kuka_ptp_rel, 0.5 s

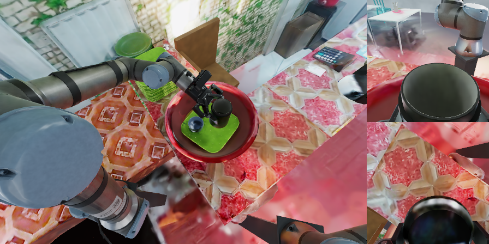R joints -66 -74 -90 -102 94 124, 391 -336 626, 2 9 -100, -99 17 0, 82. L joints -97 -105 -106 -90 32 125, 408 -30 411, -38 -81 -45, -91 42 0, 85. Camera 72 3 962, 43 18 -88, 20 -97 -10

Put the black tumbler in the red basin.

R: GRIP(41.8)
L: PTP_REL {A1 0.00, A2 -2.14, A3 -1.99, A4 4.16, A5 0.01, A6 0.00}
L: GRIP(44.9)
